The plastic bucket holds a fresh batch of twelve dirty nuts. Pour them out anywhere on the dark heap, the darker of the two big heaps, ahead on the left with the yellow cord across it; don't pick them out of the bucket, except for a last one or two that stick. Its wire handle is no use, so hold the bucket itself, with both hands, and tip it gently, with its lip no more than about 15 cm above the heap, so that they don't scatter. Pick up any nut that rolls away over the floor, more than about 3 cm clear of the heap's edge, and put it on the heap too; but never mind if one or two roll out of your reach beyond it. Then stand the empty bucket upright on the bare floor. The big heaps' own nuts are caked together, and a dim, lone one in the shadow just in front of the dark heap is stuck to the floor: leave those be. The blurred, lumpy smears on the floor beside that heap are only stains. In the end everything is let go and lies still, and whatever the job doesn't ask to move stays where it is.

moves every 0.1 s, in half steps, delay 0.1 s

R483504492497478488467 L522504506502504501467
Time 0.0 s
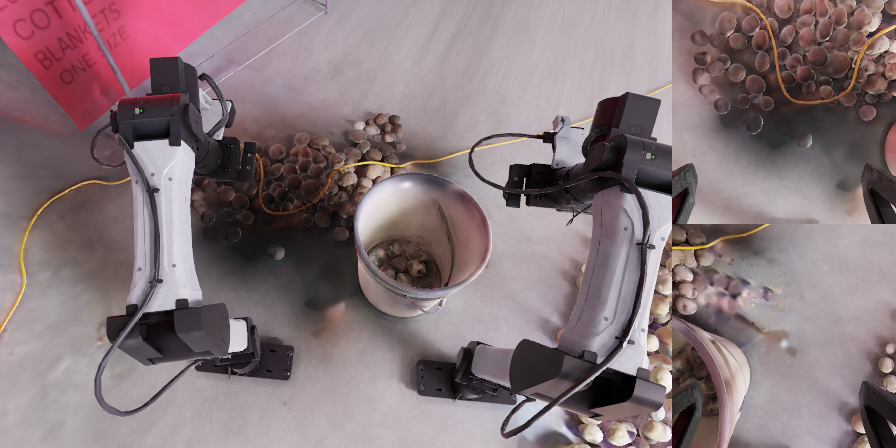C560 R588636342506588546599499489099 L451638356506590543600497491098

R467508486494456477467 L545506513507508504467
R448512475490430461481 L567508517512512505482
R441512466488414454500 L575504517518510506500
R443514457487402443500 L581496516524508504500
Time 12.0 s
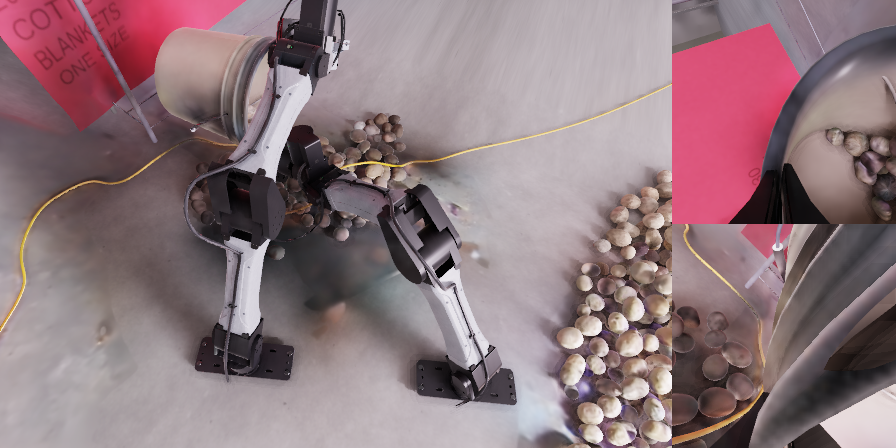C560 R453671399424525560530432567006 L472626431459540582488587452005

R497494497 L506510500
R497498495501500504495 L515520502496500507497
R496500493499498511495 L524530504493498514497
R498502492498498515495 L530538504493498519497
R500504492497498519495 L537544507492498523497
R504506491497496519495 L539548508491498521497
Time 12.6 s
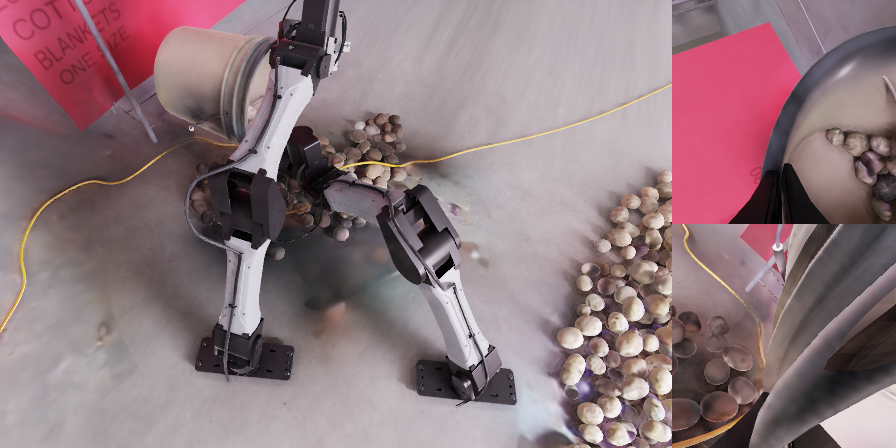C560 R453671398423523559532434568006 L474626431457539582484586451005

R504506491496496518495 L537548509491496521497
R504508491496496518495 L534550510491496521497
R506512490496496516495 L534554512491496519497
R508514492496496516495 L534556512491496519497
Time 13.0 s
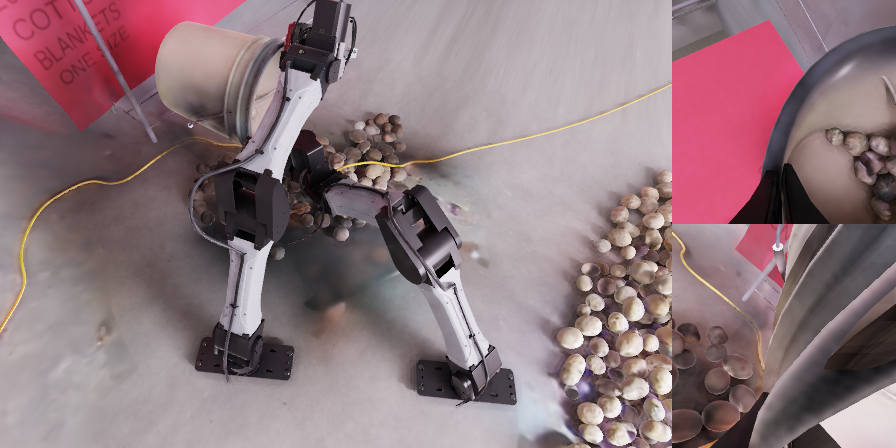C560 R452670398422518559537436568006 L477627431455537581478584450005

R508514492496494516495 L532558512491496519497
R508514492496494516495 L532556512491496519497
R508512492496494516495 L532556512491496519497
R508512490496494516495 L532556512491496519497
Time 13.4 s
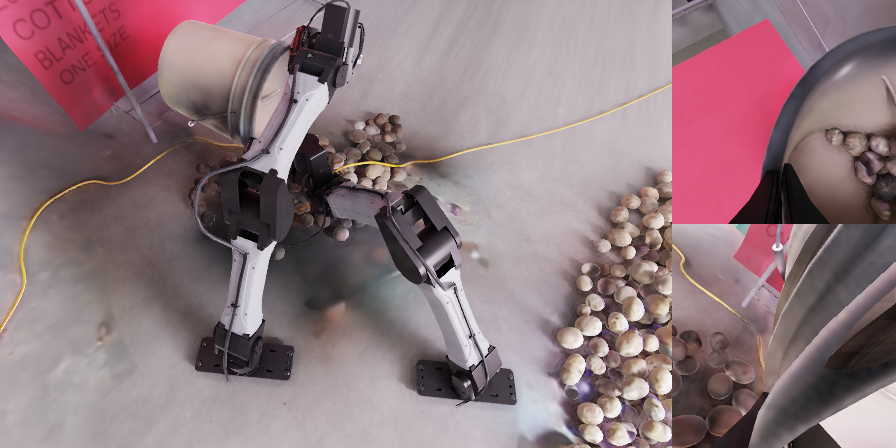C560 R453670397421515559539439569006 L479628431453535581475582449005

R510512489496494516495 L532556510491496519497
R510510489496494516495 L530556511491494519497
R509508487496494516495 L529554509491494519497
R507506488496492516495 L529554509491494519497
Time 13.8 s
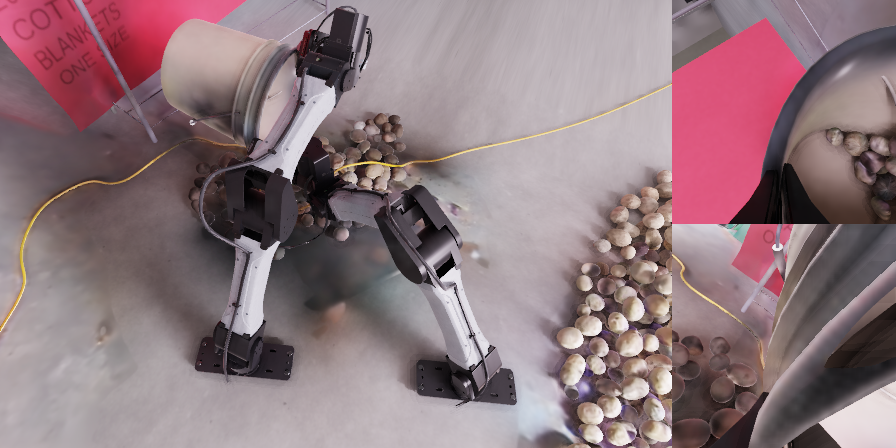C560 R454670396420512559542442569006 L481630431451534580471580448005

R509504487498492517495 L529550507493494520497
R509500487498492517495 L529548507493494520497
R509500485498492517495 L529548507493494520497
R509502485498492517495 L527552507491492521497
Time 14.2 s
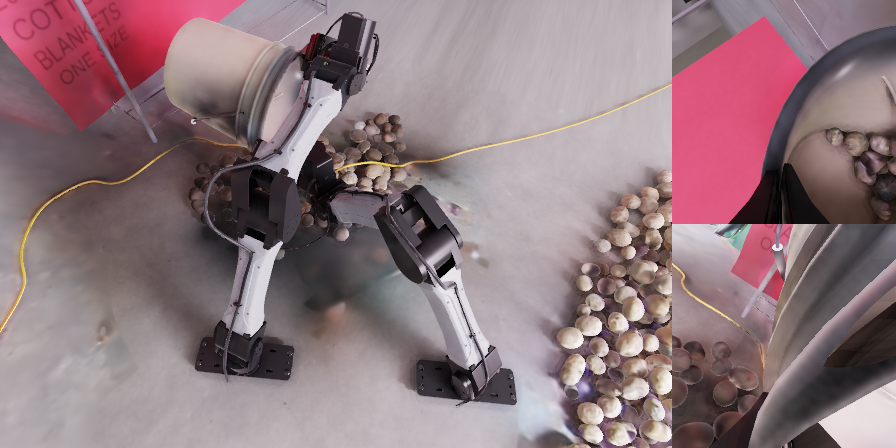C560 R455669396419508558545444570006 L484632430449532580467579447005

R508502483496492518495 L526552505491492521497
R508500483496492518495 L526552505491492521497
R510496483498492517495 L526548505493492520497
R510494483498492517495 L526544503494492522497
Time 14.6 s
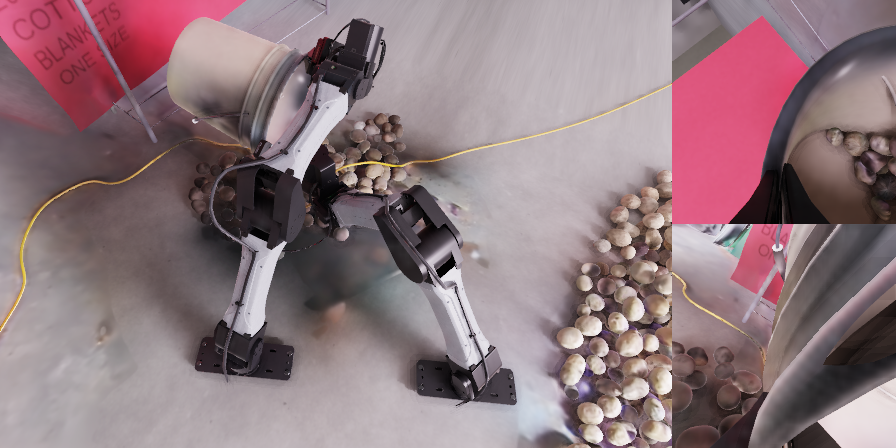C560 R455670395418505558547448571006 L486634430447531579464576446005

R510494483499490519495 L526544503494492522497
R509492481499490519495 L524544504494490522497
R509492479499490519495 L523546502492490525497
R511492478497490519495 L523548502492490525497
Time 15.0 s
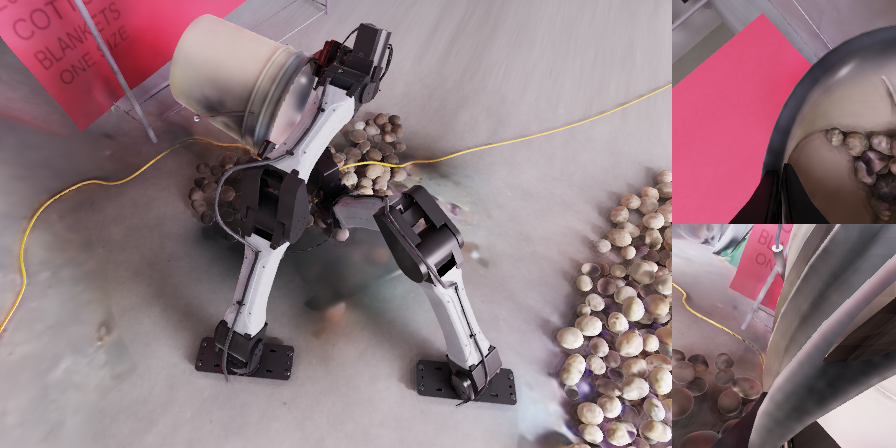C560 R456669394418501557549450572006 L489634430445529579461574446005

R513490478499490521495 L523546502492490525497
R513486478499490521495 L523544502492488525497
R512486476499488521495 L523544502493488527497
R514484476499488521495 L523544500493488527497
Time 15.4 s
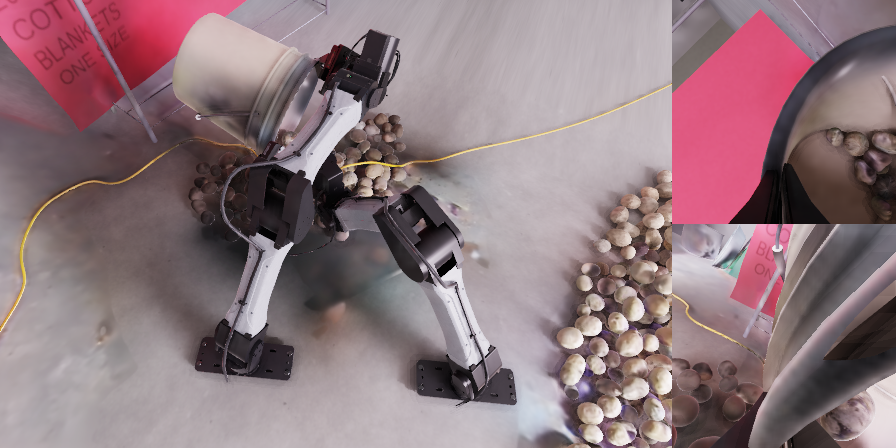C560 R457668393417497556551454573006 L491636429443526578457571444005

R514482474500488523495 L520542499493488527497
R513482472498488523495 L520546499493486527497
R515486471497488521495 L521550501491488527497
R516488473495488522495 L521552503491488527497
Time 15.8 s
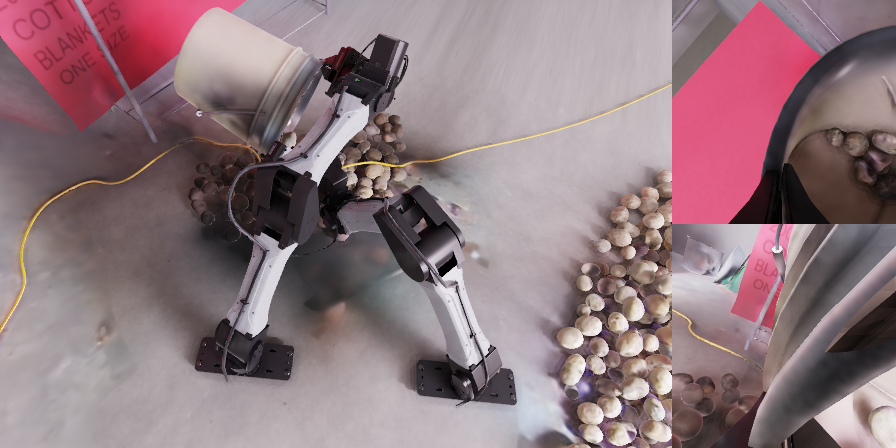C560 R458665391416490554553458574006 L494636428439522576453568443005

R516486475497488519495 L519550503491488527497
R514490476496488518495 L514552505492488523497
R514494476496488518495 L514554505490488523497
R516494475494488518495 L514556507490488523497
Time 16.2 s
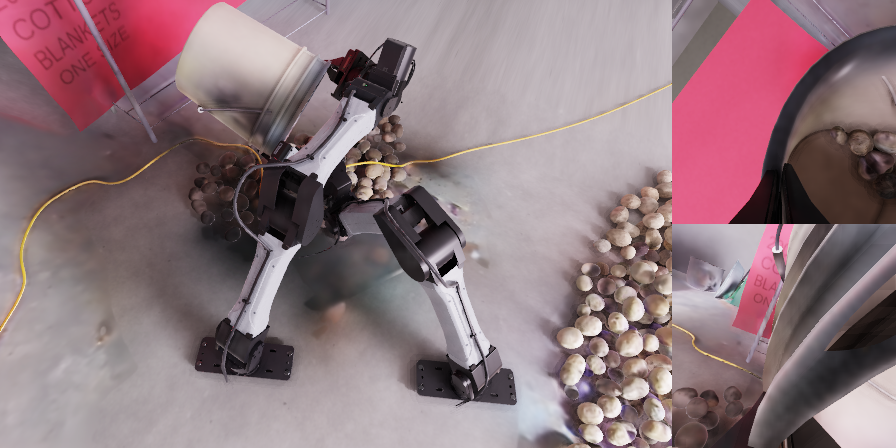C560 R459662389416483551554462575006 L496635427436517575450564442005

R517496477494490516495 L514558507489488522497
R514500482495492512495 L512556507490490517497
R512504484496494507495 L508554508491492515497
R511506487496494507495 L506554509491492513497
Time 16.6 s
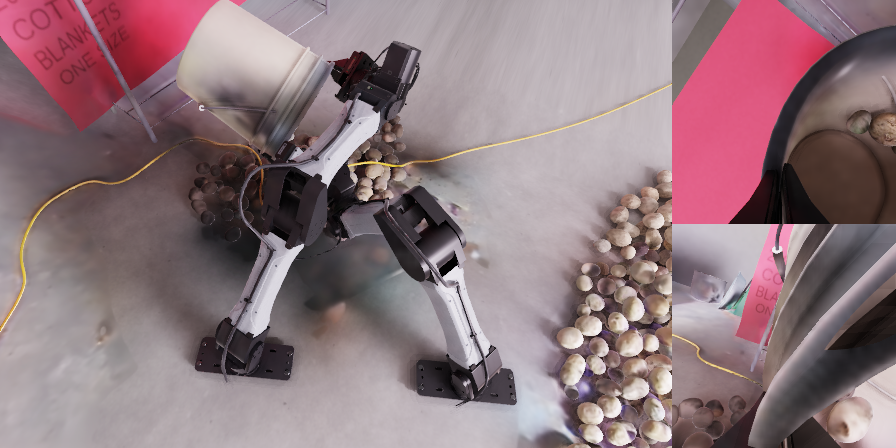C560 R460660388416480550554465577006 L497635427433514573448562441005

R510510489495496505495 L507556511490494511497
R510514489495496503495 L505560511490494511497
R510516491 L507560511490496509497
R509518494 L505556511491496506497
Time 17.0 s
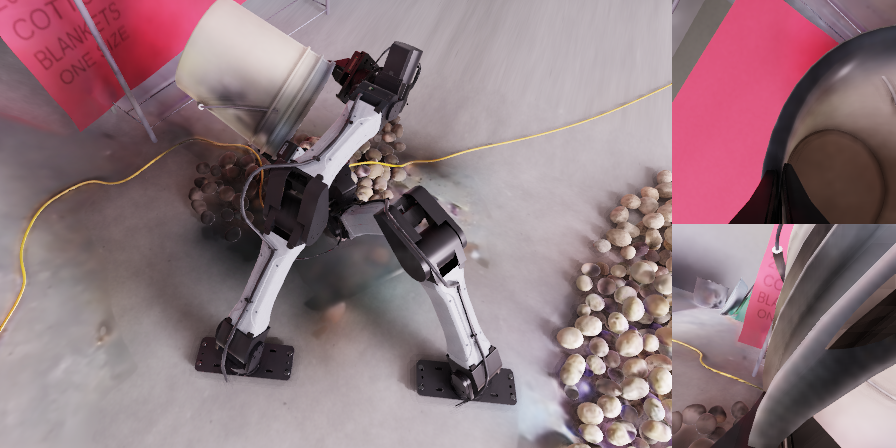C560 R461659387415478548553467578006 L498636427432513572447559439005

R505514497 L501548510493498504497
R499506498 L496532507495498503497
R498500499506500498495 L493520504
R498498499508500498495 L493516504
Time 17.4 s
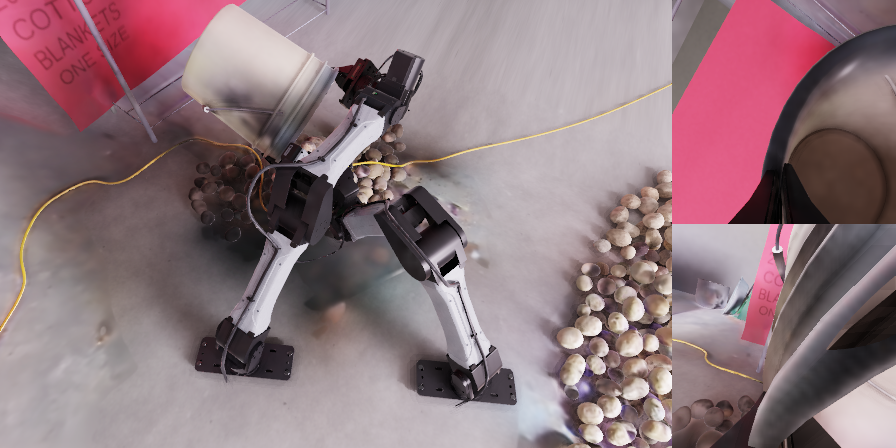C560 R462661386415479549553471579006 L499640427431513572446557438005

R498498499508500498495 L495516503
R498498499508500498495 L495514503
R498496501508500498495 L497514503
R498496501508500498495 L497512503
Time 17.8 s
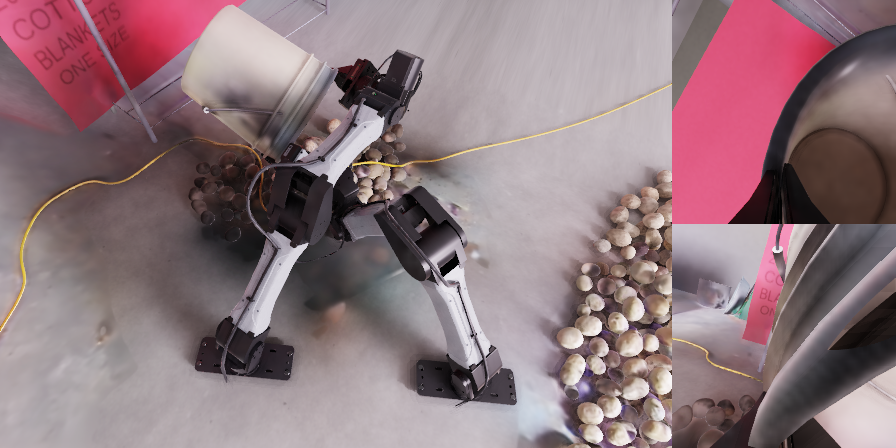C560 R461662386415480548553471580006 L498641428431513571446557438005

R498496501508502498495 L498510501
R500494500508502500495 L500508500
R500492500508502500495 L500506500
R500488500509502502495 L502504499
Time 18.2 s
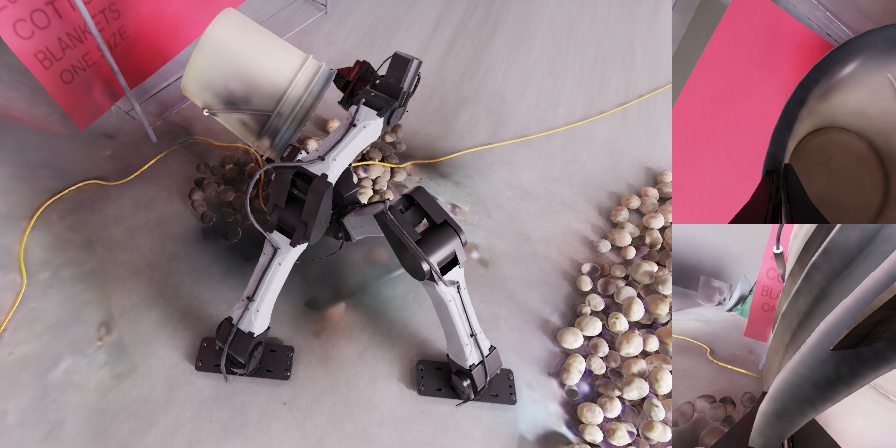C560 R461663386415481548552470580006 L498642428431513571447557437005

R500488500507502502495 L502504499
R500488500507502502495 L502504499
R500486500507502502495 L502504499
R500486500507500502495 L502504499
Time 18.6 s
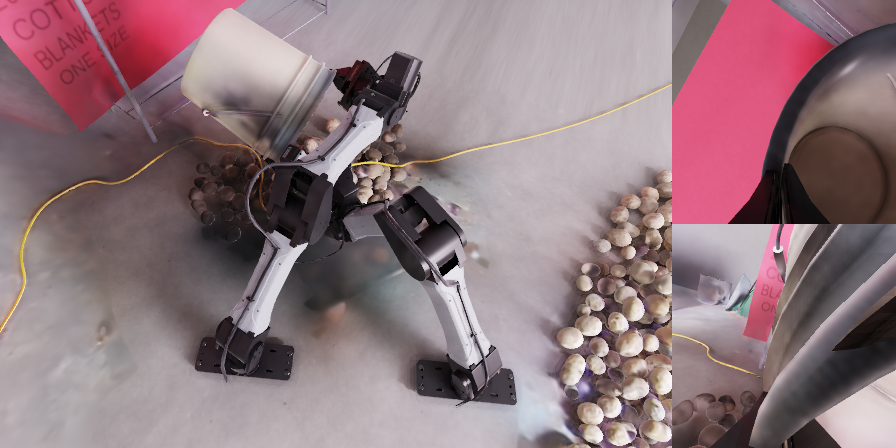C560 R461663386415481548552470580006 L498642428430513571447557437005

R504486501509506494495 L508488492500506492496
R510484499511510487495 L514474484502512485496
R516482498513516478495 L519454472506516476496
R524474496515520471494 L525436462508522469496
R533464491515522465494 L531416452509526463496
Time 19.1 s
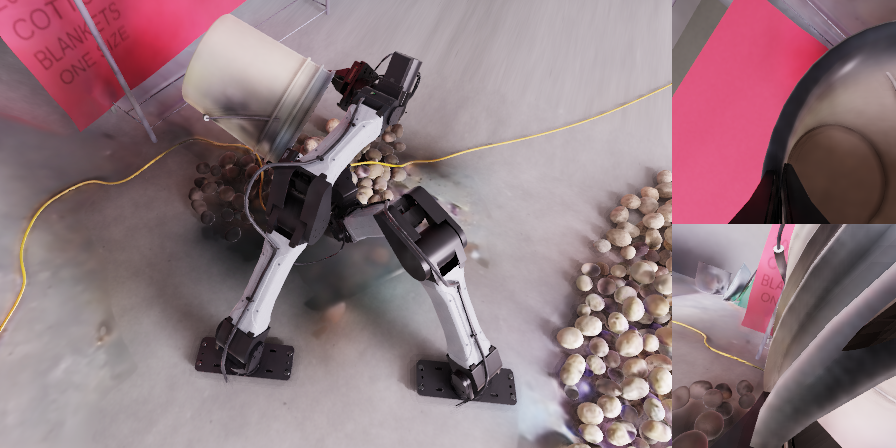C560 R462666386415486550552464577007 L498641427432516572450562439005

R537458490517524462494 L531404446511528458496
R546460488515526457494 L532402440510530454496
R552466486516528452494 L533406437509532450496
R567472480514530444494 L533406431509536442496
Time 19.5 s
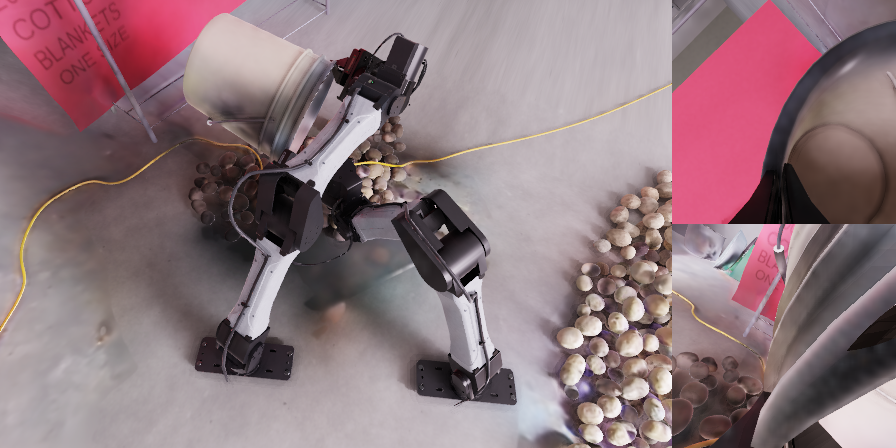C560 R467663385418498557550448569007 L500629420442522579458575449005

R578476475513530439494 L534408427508536436496
R593478469511530433494 L533410423508538430496
R606478463510530429494 L535410420508538428496
R619474456509530425494 L536414418507538424496
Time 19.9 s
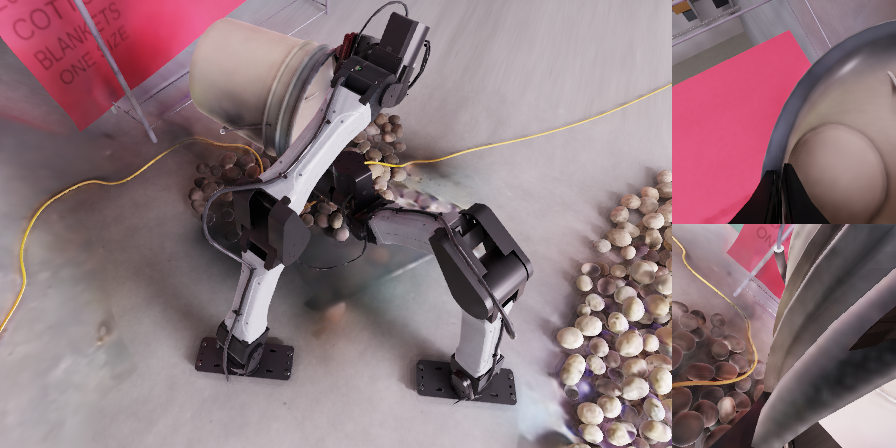C560 R476659380427516566538430560007 L501614409459529586477588459005

R630472451509530423494 L538418417506536422496
R641468446509528423494 L540424417506536420496
R649464440508526421494 L542430418506534420496
R661458434506524420494 L549438419503532418496
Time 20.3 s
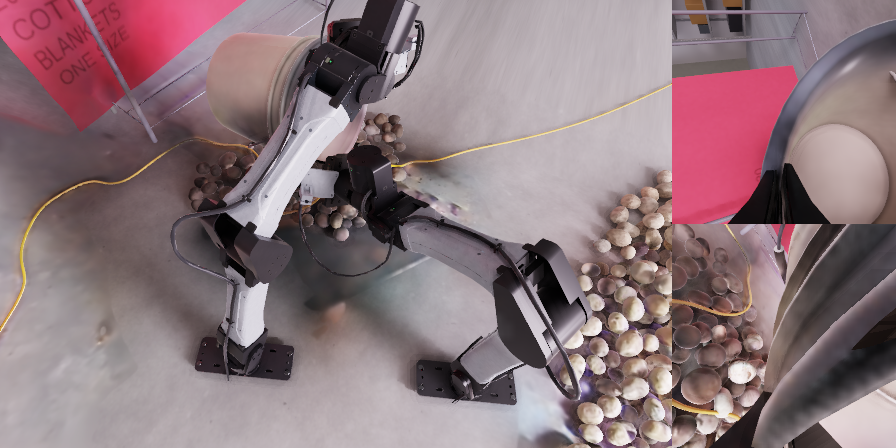C560 R495653372445538575512415552007 L501599395481535592510594467005

R669454428502522421494 L554446423501530419496
R673450425498520422494 L560456430497528420496
R672442423494518423494 L559458433497526420496
R670436417491514426494 L564464437494522423496
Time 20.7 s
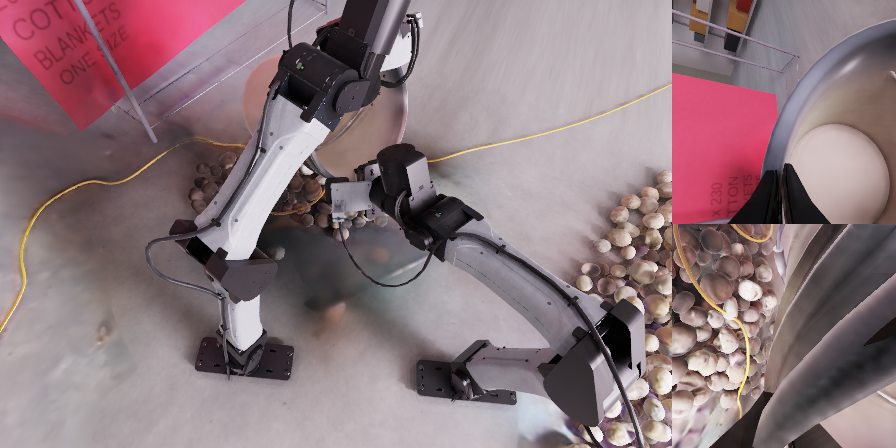C560 R517646361467554577483416551007 L505593385500538593542584466005

R671434413487514427494 L571474442491520426496
R674444408478514433494 L589498452483520430496
R675454404470516435494 L601516461476522432496
R675472402462520442494 L622548476465524437496
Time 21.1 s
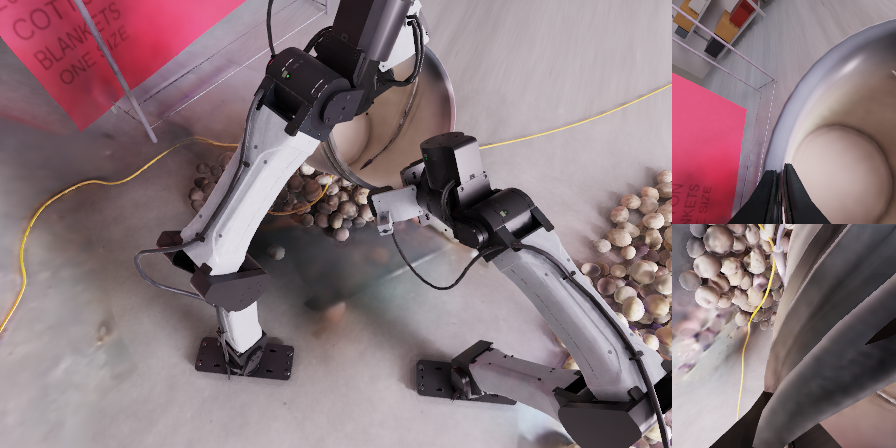C560 R538637352486565575460427555007 L511591378513539591564567462005

R674488400453524446494 L640572490457528441496
R661512403447530458494 L656598502452534451496
R646528409445534465494 L658612510452536459496
R620546422448534475494 L654616513456536468496
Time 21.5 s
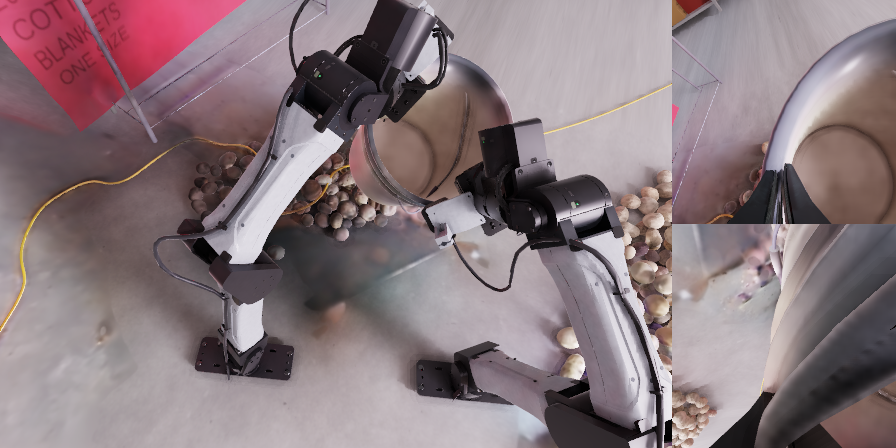C560 R565634339513580558449455573007 L530606377535553577574535443005

R606552432449536478494 L649614514460536473496
R590552441456534483494 L638604515467534476496
R579552448461534486494 L630594513472534479496
R567550455468530488494 L619580512478530481496
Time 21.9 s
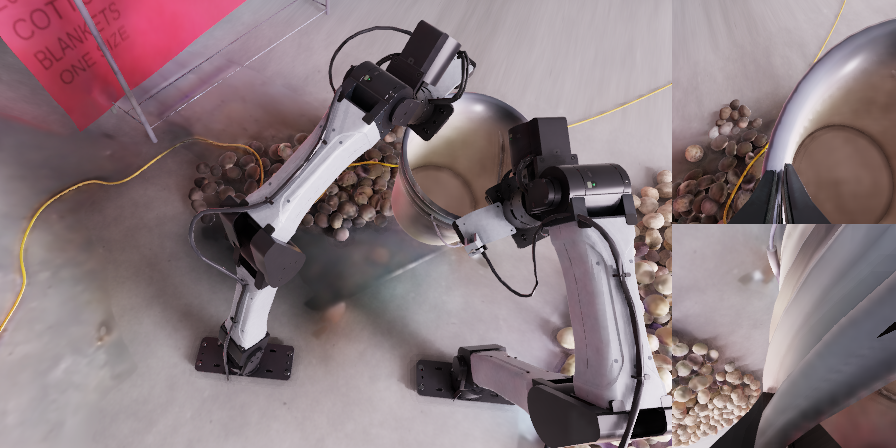C560 R579641332526589537458476587006 L548626380549566558568513428005

R559550457470528489495 L612572509483530482496
R550546462475526490495 L599558507487526483496
R544540463479522491495 L590546503491524482496
R539536467481520491495 L582536503495520483496
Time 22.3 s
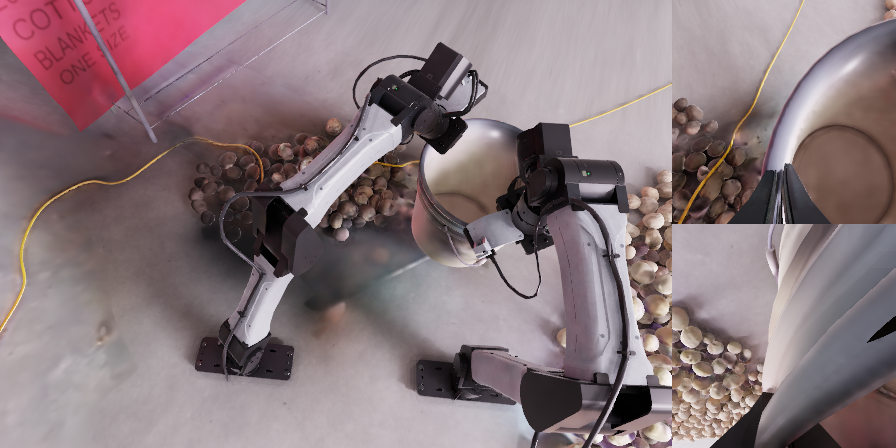C560 R586649329531592522467488594006 L560641381556571544560502420005

R535532470483520492495 L576528505497518482496
R530532471485518491495 L569524504498516484496
R528532472486518493495 L565522503498516484496
R523530471488516493495 L561518502500514485496
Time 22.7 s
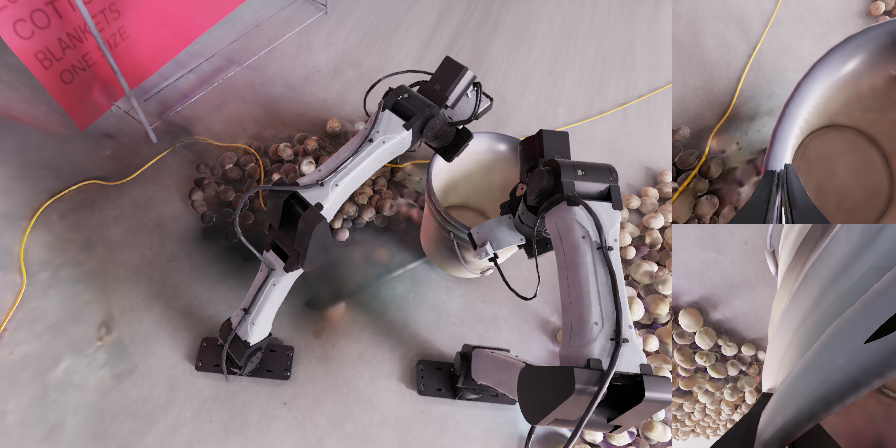C560 R590654328534593517471493596006 L566649382559572537556496418005

R521528472488516493495 L556514502502514485496
R518518473490514494495 L548502500505512486496
R513512472490512494495 L543492499505510486496
R511506470490510494495 L539488498507510488496
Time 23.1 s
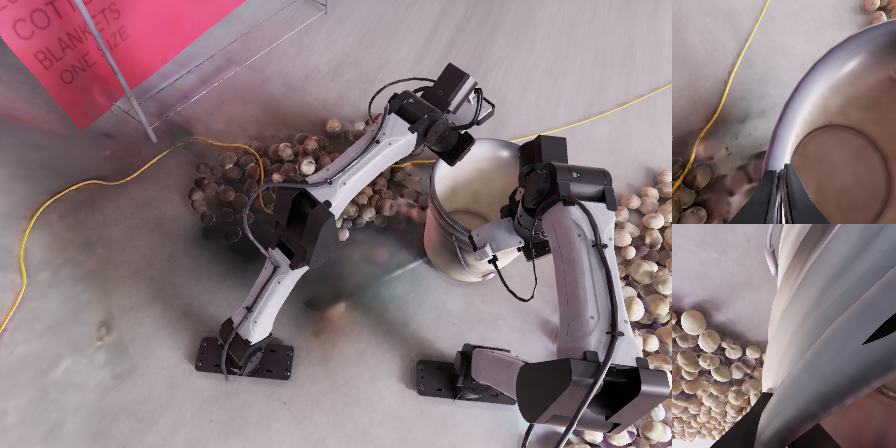C560 R591657328535593515473495596006 L568653383560572534555494417005

R511506470490510494495 L536486497507510488496
R511506470490510494495 L536486497507508488496
R509506471491510496495 L536486497505508488496
R508506469489510497495 L536488497505508488496
R508506469489510497495 L534486495505508488496
R508514469489510499495 L534492497506508490496
R508520469490510501495 L534496497506508492496
R508524467490510501495 L534500497507508494496
R505524465490510503495 L532498496507508496496
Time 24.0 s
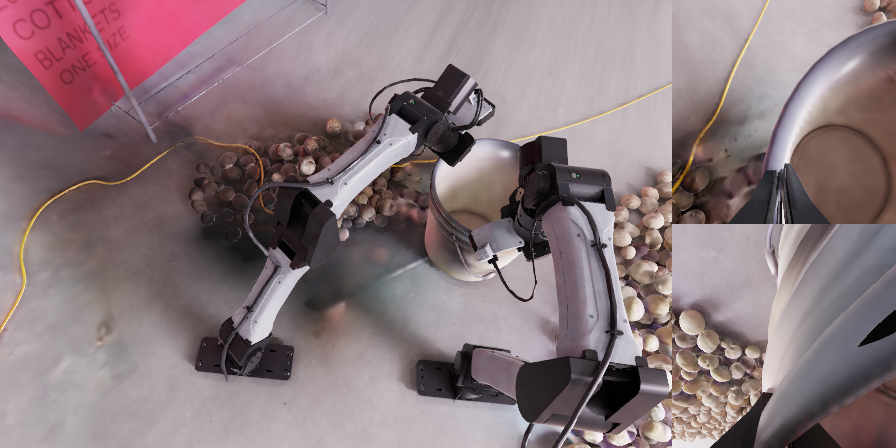C560 R592658329534593515474494596006 L569654383560572534555493417005

R505520465490510503495 L530492496509508494496
R503520466490508503495 L531494498509508495496
R502518468490508501495 L529494499509508495496
R502518468490508501495 L527496499509508495496
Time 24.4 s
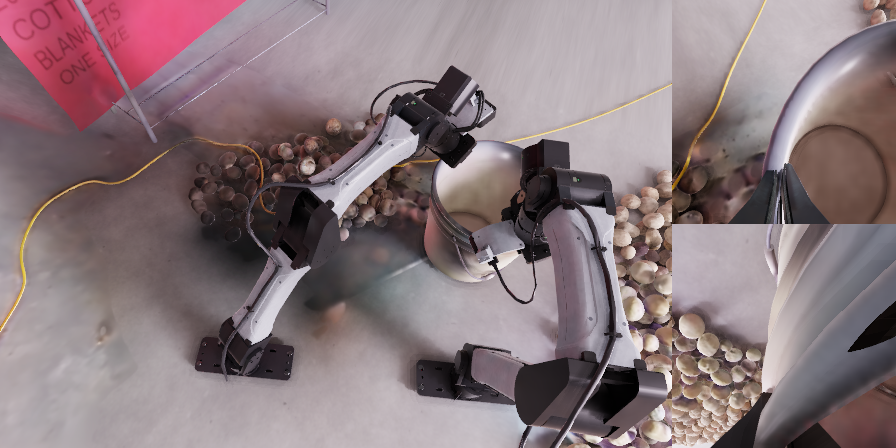C560 R592659328534593516474493596006 L569654383561572533554493416005

R502518468488508501540 L527494501509508495540
R500516469488508501540 L527494501509508495540
R506518459484512500540 L525486500507506494540
R517526440472522495515 L511454510510500489517
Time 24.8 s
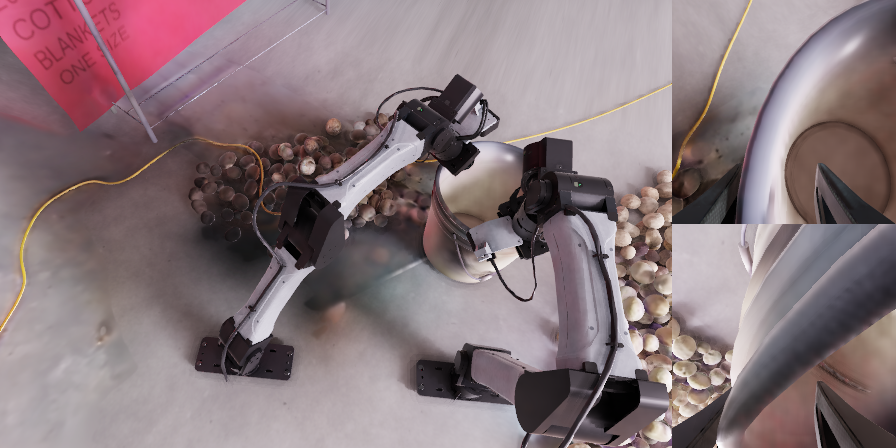C560 R589657332530592526467485593050 L572660381559575530550495414049

R500500500500500500508 L500500500500500500510
L500500500
hold
R502508491494502500500
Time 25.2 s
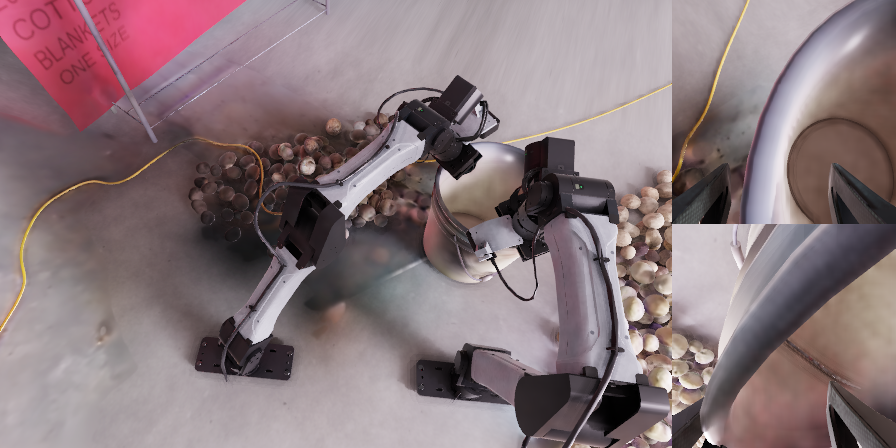C560 R589656334529591530465481592059 L571660382558575531550497413059

R503512487490502501500 L503498495
R503512487490502501500 L503498495
R503512487490502501500 L503498495
R505506478492510502520 L498468494503498487500
R508500469495520505520 L497436495510498475500
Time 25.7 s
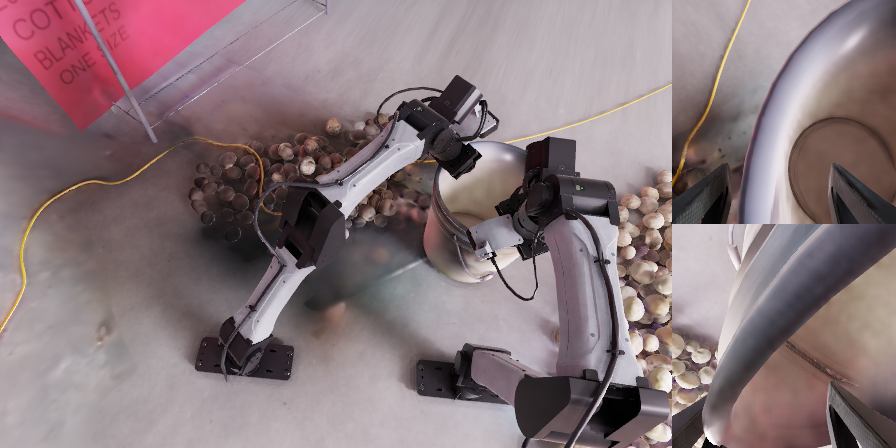C560 R589656334529591531465480592063 L571660381559575531550497413059

R511482456493526506511 L473390493517498464500
R518466442491534505500 L455346495523496453500
R516446429490534503500 L416334510518490460500
R513442416488532503500 L386322530518484466500
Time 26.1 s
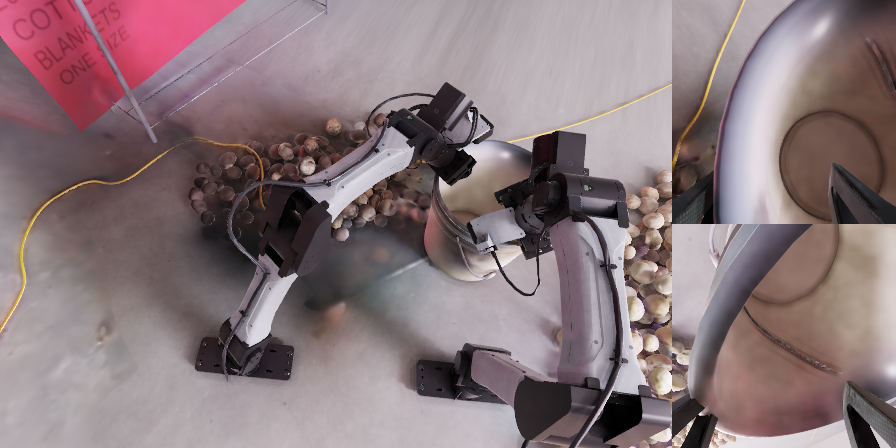C560 R587649336526589538465472589079 L567658377563571530548495412059

R511452402488534503500 L361350562511472480525
R512464391486534502500 L346400568500464494525
R515486384484536502500 L343448564491458506513
R516496388484536502500 L344466558488454509500
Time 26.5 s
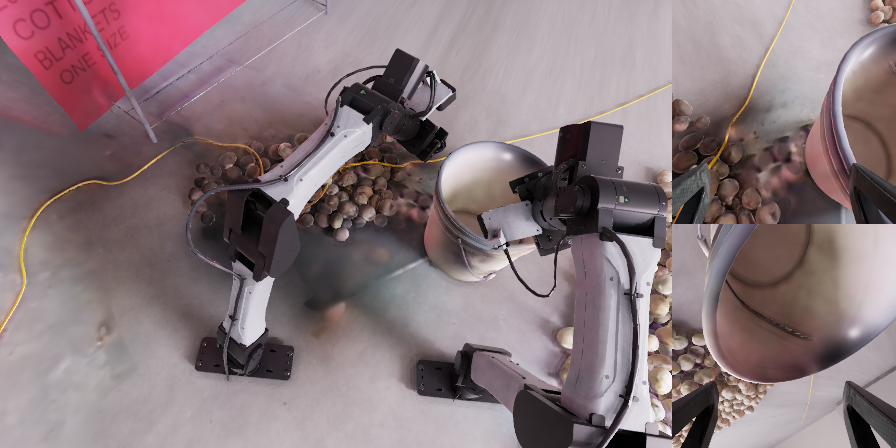C560 R586635332526584549464462585079 L547646386561569539559493420083

R516506396483538505500 L341468555489450511500
R518510404483538505500 L336470554489446513500
R520520420479538506500 L335474548489442513500
R521530430477536506500 L336482544488442516500
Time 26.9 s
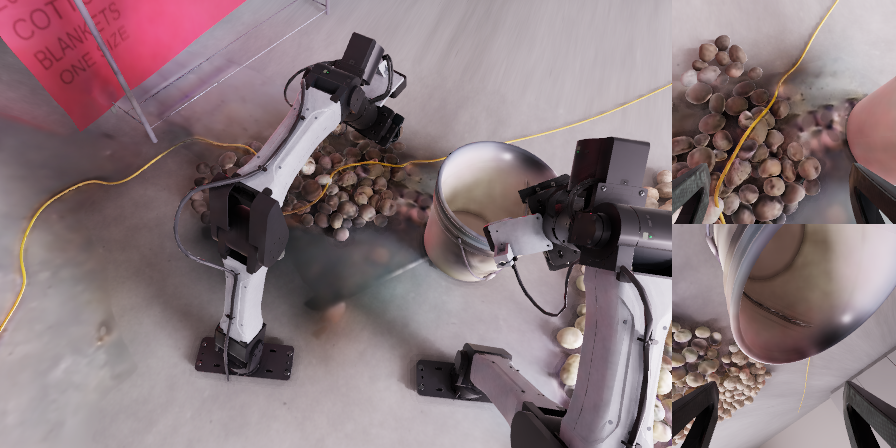C560 R585629325527580554464456582079 L520648395542580543578493438083

R521536439475536507500 L348492534487444514500
R522536442475536507500 L360492527489448513500
R522538442473536507500 L379488518492454510500
R522538442473536507500 L392478514496458509500
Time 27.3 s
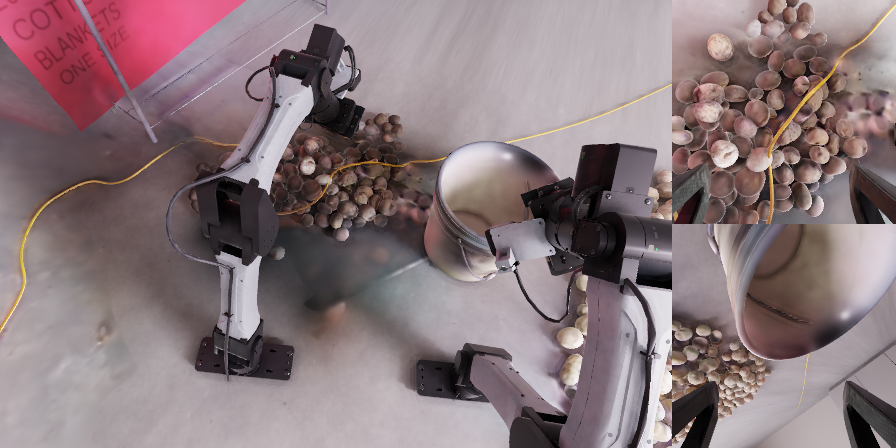C560 R585629323527580554464456583079 L499654399524588540590495457083

R519536447475534507500 L406472513500462508500
R515530455479530508500 L416470512502466506500
R509524463485524506500 L441468512505474503500
R504518468489520505500 L459464511508480500500
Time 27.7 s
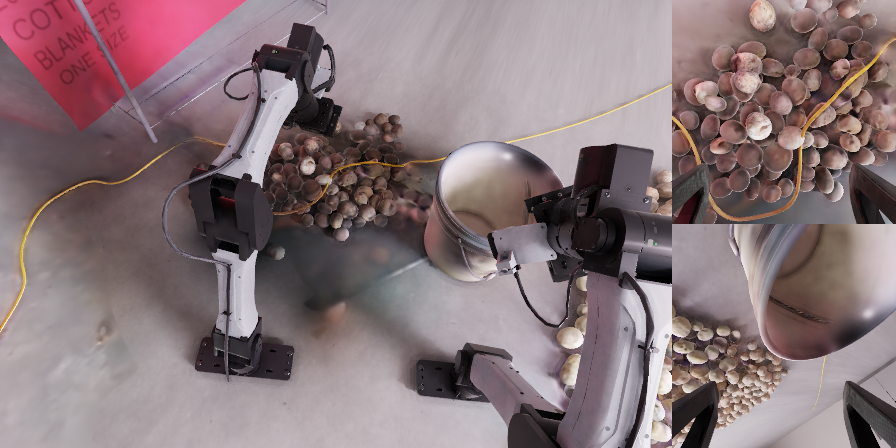C560 R587632320531583547471461588079 L489655399516591537594497467083

R500514477491514506500 L476462511510484499500
R500510484495510505500 L481458513512486499500
R498506492 L483458515514486498500
R496504499 L483458515514486496500
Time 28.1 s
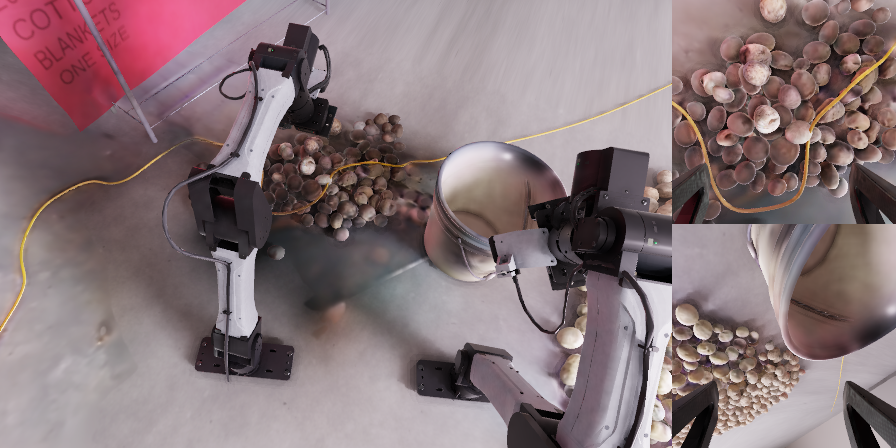C560 R588633317532585541479464591079 L487655399514592536595498470083

R497502503 L487464512512488497500
L488468509512492497500
L493476504508496498500
L496484501506498498500
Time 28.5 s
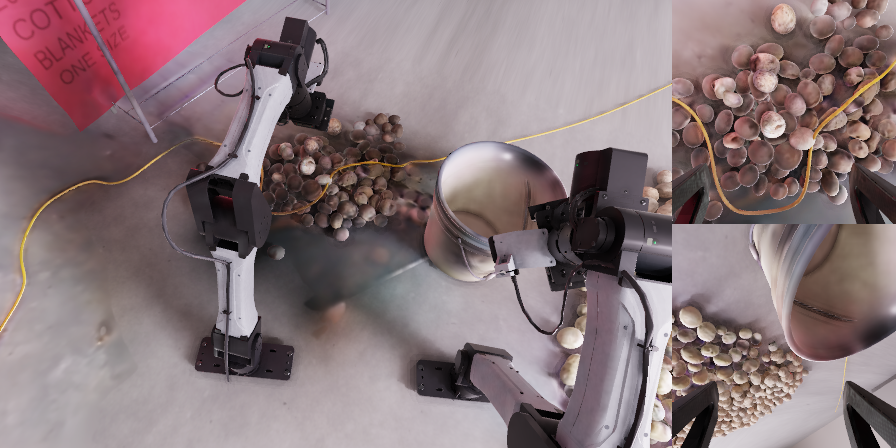C560 R588634316532586540480465591079 L485653400512591540597498475083

L500484500
L500484500
L499486498
L501492498
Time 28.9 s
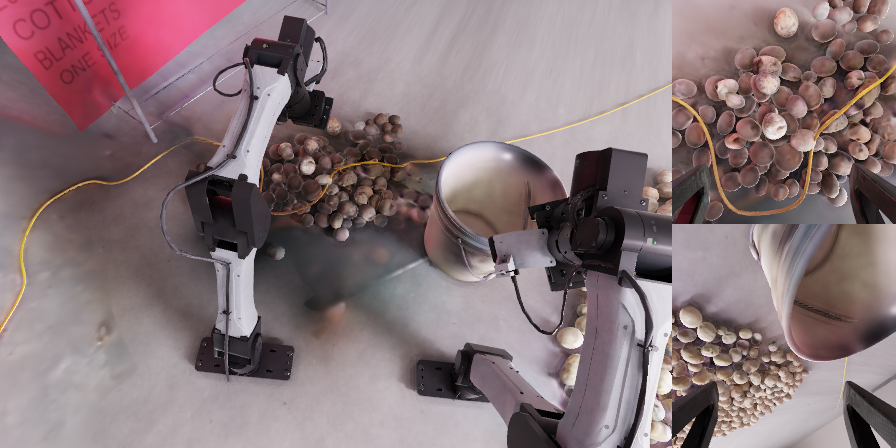C560 R588634316532586540480465591079 L485651400512590542597498475083

hold
L500506500
L502510499
L502510499
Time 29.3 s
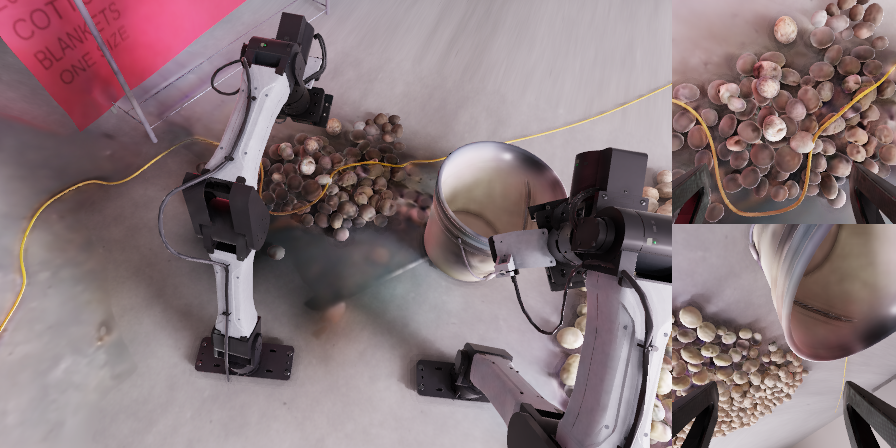C560 R588634316532586540480464591079 L485649401513589543597498475083

L500510500
L500510500
L500510500
L500510500
L500508500
L502506499
